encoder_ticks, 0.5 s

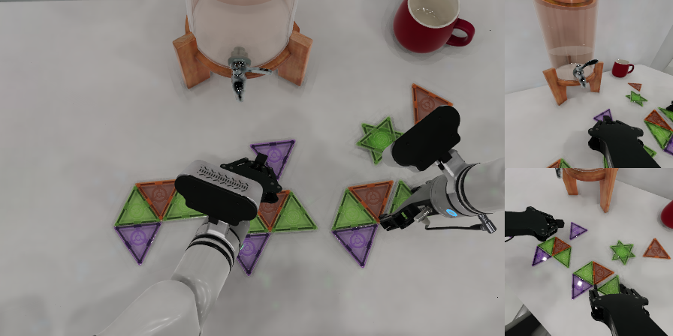R joints 45 72 -156 -84 78 42 14, 328 -225 30, 12 17 -98, 54 -84 -8, 59. L joints -31 -118 149 77 22 -41 -73, 412 -25 53, 69 -37 -61, -47 -88 0, 0. Camera 169 14 928, 26 -3 -97, -11 -99 0
2557,2863,273,1088,2932,2527,2207,59,1696,706,3745,2922,2298,1579,1220,0

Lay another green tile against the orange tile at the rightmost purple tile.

2546,2887,268,1106,2912,2506,2211,53,1696,706,3745,2922,2298,1579,1220,0
